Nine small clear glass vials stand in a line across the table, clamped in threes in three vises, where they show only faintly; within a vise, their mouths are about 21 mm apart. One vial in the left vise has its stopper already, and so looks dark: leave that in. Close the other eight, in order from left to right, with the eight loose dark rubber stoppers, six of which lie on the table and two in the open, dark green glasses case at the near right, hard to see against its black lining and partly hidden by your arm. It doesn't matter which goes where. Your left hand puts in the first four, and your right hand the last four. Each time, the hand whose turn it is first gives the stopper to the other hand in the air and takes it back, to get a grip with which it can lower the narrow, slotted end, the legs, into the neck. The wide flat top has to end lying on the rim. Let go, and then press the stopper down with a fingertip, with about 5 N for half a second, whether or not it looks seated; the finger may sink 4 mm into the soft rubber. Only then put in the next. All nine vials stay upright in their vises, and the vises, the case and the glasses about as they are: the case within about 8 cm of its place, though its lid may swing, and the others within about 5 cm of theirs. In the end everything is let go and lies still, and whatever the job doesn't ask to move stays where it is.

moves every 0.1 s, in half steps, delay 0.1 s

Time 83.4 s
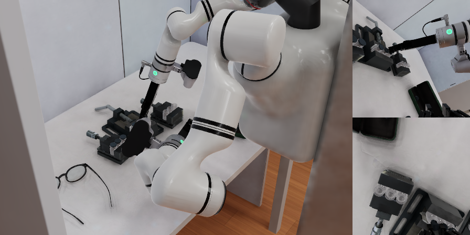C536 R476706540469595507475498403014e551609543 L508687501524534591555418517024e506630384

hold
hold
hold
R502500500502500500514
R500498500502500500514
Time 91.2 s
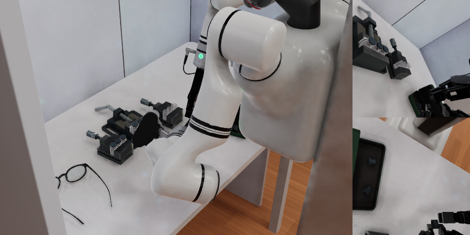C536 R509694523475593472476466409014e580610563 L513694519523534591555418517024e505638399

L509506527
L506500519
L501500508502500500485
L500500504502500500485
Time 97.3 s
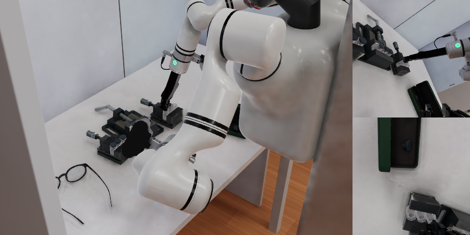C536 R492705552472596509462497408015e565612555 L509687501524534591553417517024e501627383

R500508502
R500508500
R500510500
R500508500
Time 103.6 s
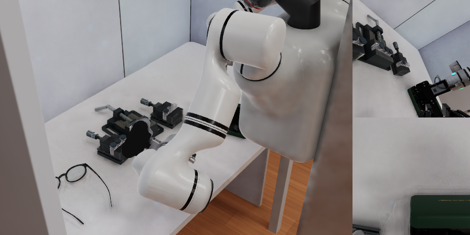C536 R531719546500600500590500457027e575610561 L509687501524534591553417517024e501627383

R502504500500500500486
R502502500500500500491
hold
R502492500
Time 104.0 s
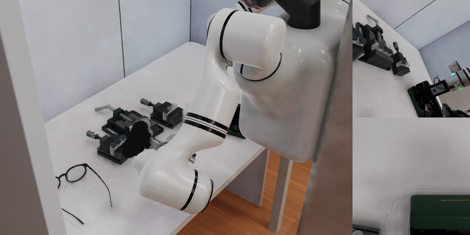C536 R531719546500600500590500456014e575610561 L509687501524534591553417517024e501627383

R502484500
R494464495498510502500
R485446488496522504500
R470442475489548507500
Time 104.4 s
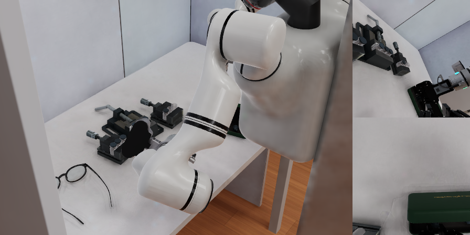C536 R531715545499600498587500451014e576608563 L509687501524534591553417517024e501627383

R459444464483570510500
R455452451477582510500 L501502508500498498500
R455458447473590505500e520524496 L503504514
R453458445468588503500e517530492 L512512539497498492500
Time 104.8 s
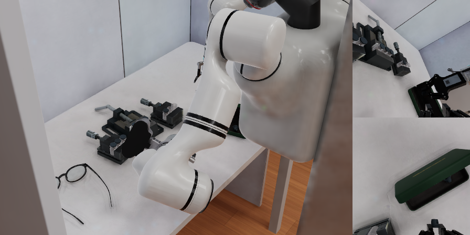C536 R521703537489599488549495413014e579607564 L508687502524534591553417518024e501628385

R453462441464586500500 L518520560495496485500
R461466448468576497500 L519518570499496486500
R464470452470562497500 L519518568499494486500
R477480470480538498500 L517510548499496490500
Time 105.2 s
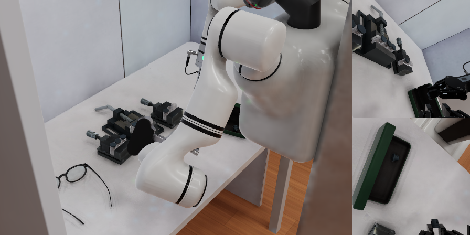C536 R512696526477594475490473404014e581612563 L511691513524535591544413522024e499633392

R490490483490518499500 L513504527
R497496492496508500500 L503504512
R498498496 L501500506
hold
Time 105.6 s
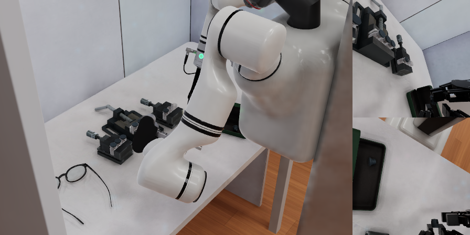C536 R510694523474593472476466409014e581613562 L513692518524534591542412522024e499635397

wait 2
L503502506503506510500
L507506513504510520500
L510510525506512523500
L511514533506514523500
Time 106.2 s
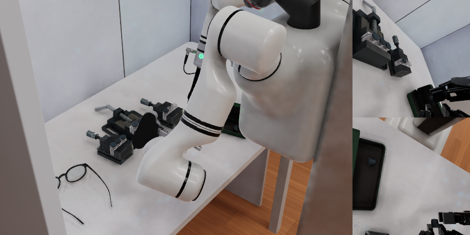C536 R509694523474593472476466409014e581613562 L513694519525535590551416519024e499636399

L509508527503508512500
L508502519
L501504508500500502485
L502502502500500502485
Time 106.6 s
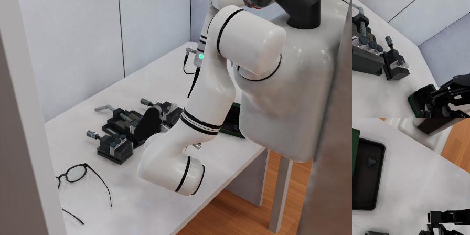C536 R509693523474593472476466409014e581613562 L515695524526535590558420515022e499638404

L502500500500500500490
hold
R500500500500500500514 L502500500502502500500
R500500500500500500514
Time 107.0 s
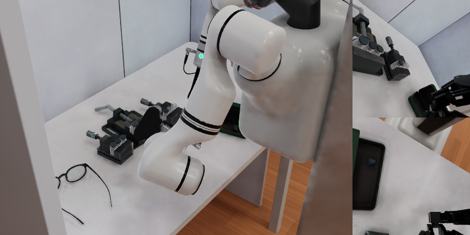C536 R509693523474593472476466409016e581613562 L515695524526535590558420515010e499638404

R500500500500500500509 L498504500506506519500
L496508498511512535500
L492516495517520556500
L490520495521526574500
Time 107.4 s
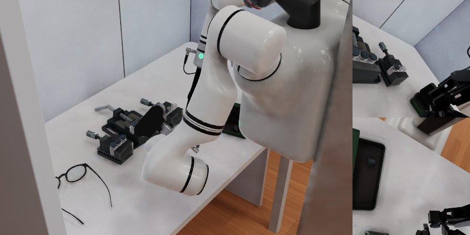C536 R509693523474593472476466409027e581613562 L514696524525535590574433505010e502639404

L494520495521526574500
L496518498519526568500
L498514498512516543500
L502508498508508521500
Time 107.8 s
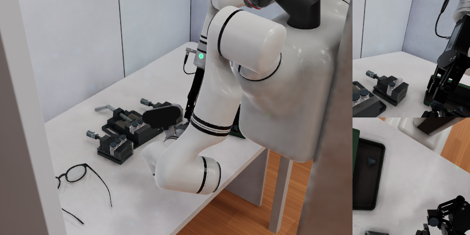C536 R509693523474593472476466409027e581613562 L512700523524535591596479483010e507641406

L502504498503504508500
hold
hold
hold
